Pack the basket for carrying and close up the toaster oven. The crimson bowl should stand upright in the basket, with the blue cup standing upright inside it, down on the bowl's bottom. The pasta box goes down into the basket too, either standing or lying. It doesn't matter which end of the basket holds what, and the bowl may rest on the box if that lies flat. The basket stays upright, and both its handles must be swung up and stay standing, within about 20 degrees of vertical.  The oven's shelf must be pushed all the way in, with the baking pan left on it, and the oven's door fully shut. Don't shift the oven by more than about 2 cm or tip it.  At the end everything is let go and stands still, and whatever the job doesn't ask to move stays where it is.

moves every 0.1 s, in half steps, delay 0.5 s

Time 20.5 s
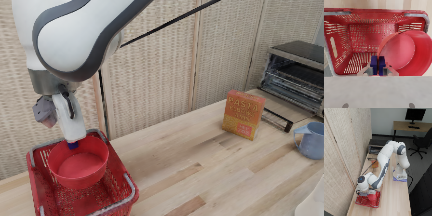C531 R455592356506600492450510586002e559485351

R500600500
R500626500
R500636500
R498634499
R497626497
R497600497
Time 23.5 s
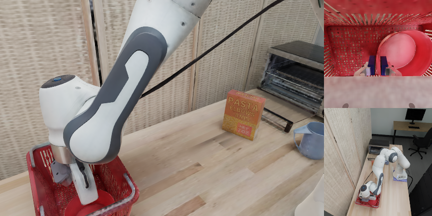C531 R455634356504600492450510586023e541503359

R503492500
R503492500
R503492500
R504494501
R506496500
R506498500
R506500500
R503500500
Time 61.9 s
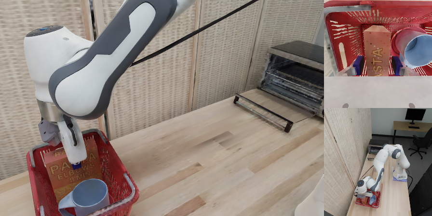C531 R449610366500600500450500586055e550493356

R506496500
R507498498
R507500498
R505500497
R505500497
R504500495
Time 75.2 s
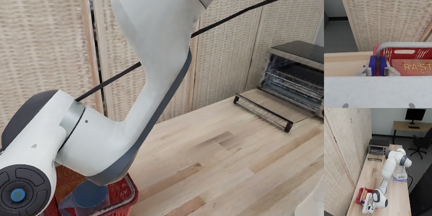C531 R428600358456548576413500450006e541498335

R503504500
R503506500
R500506500
R500504500
hold
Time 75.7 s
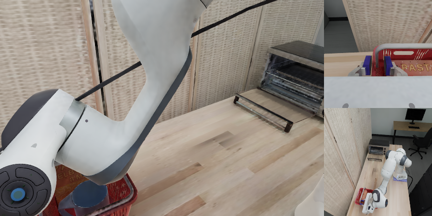C531 R428600358456548576413500450025e541498335

hold
hold
hold
hold
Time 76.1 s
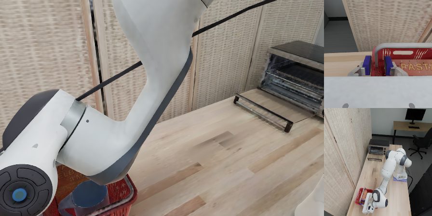C531 R429600357456548576413500450025e542497335

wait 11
R504494490
R509484481
R515456471
R520430465
R531400455500502497500
R543382448498502493500
R564430421495502490500
R582486397492500488500
R593540385492500488500
R594568383493502486500
R581566401494504489500
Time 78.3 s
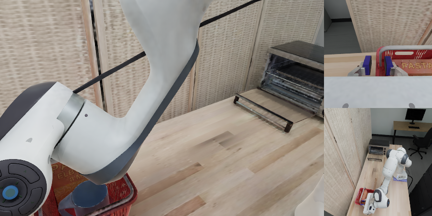C531 R429589350455549575414497450025e546493333

R566558419494504492500
R546540447494504495500
R533528465495506496500
R522512484498506496500
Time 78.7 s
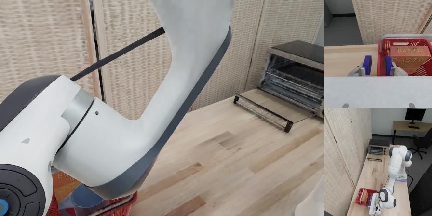C531 R439592335456553572414499448025e551490330

R515504492500506497500
R511498496
R511498496
R510498495
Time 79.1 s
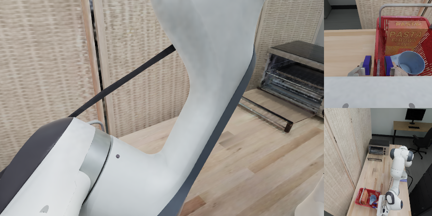C531 R446600324457557570415499448025e550490327

R510498495
R508498494
R504498495
hold
hold
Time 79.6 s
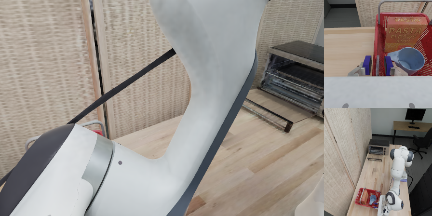C531 R447601324458557571414499449025e550491327

hold
hold
R498504496
R498512490500502500500
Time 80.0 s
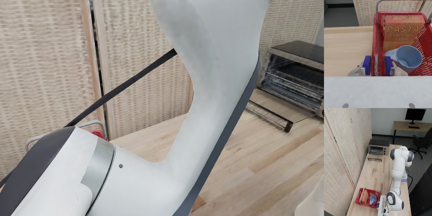C531 R448601323459557571413500450025e550491326

R498526490
R496540489
R494544492
R493540496
R490528496
R489516498
R489508498
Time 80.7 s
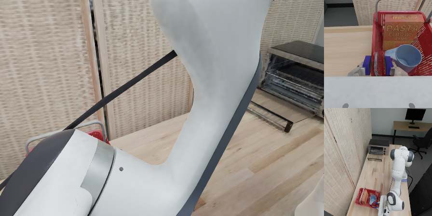C531 R449603322460558571413501451025e549492326

R489504498
R490504499
R491506498
R493506499
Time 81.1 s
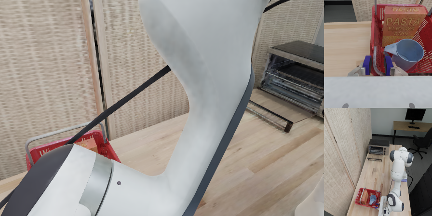C531 R449607322461558571412501452025e547493326

R496504499
R497502500500498500474
R499498502500500500474
R502498501500500500489
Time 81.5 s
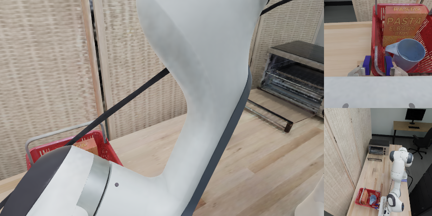C531 R449607322461558572412500452025e547494326

R502498501500500500492
R502498501500500500492
R502498501500500500492
hold
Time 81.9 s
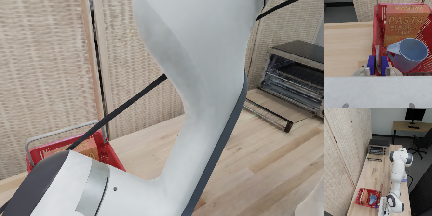C531 R448608321460557572413500451009e546495325

hold
hold
hold
R502496501495500496492
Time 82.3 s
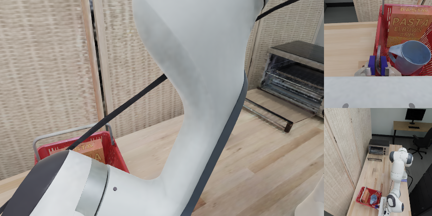C531 R448608321460557572413500451008e546494326

R502494501490500494492
R503486503473500485492
R503478503460500476492
R502474504445498468492
R503472505440496466492
R503472505438494464492
R505472507438494464493
R505474507440494466493
R501474508438492467493
R495474509437492469493
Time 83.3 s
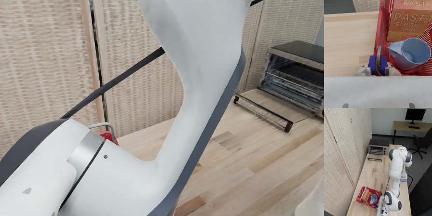C531 R447605322469576557412500453008e549491331

R489476509437492469493
R486478509436494470493
R482484508437494469493
R481488507435494467493
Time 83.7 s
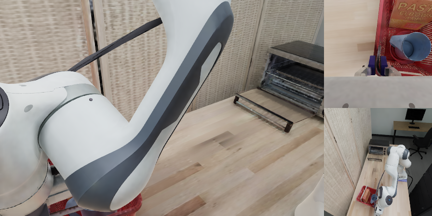C531 R448603324486594531411502454008e551489340

R478490507433494468493
R475494507433496468493
R472494508433496470493
R472496505439496476493
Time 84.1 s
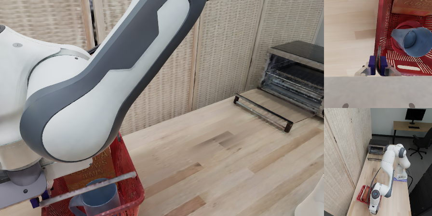C531 R448600327501600501411502454008e550491349

R473496503445496478493
R476498497457498486493
R480500493465498491493
R482500490476496497493
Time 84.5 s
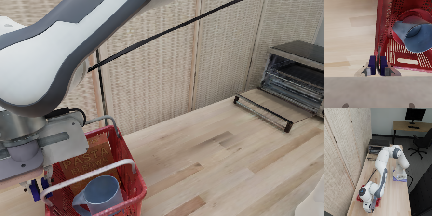C531 R448600329519594473412504453008e546498358

R488498489482496500493
R491498489485496502493
R492496491487496502493
R494496492487496502493
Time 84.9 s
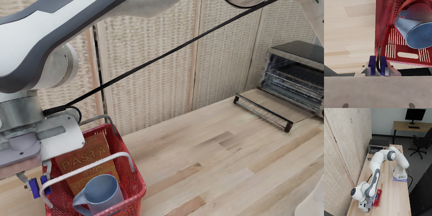C531 R446602331528584454412504453008e540507365

R494496492487496502493
R494496495490498502493
R495496496493500502493
R496496499
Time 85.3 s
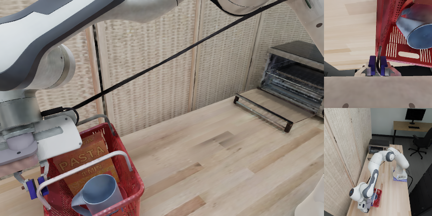C531 R445602330529583453412504453008e539509366

R497496500
R498496499
R500496500
hold
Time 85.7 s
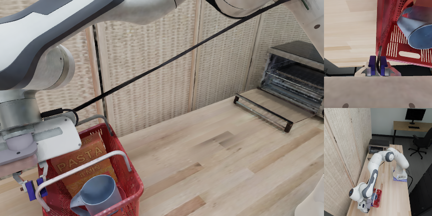C531 R445602330529581449413501451008e539510367

R499496502
R499496502
hold
hold
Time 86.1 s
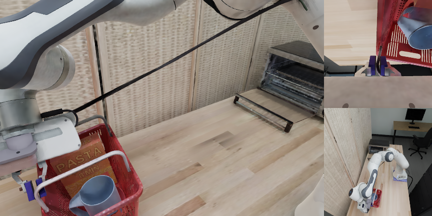C531 R444602329529581448413500451008e539510367

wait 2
R502498501500500500519
R502498501501500498519
R503498500501500498513
hold
R506502500
R504502501
R504502501
R504502501
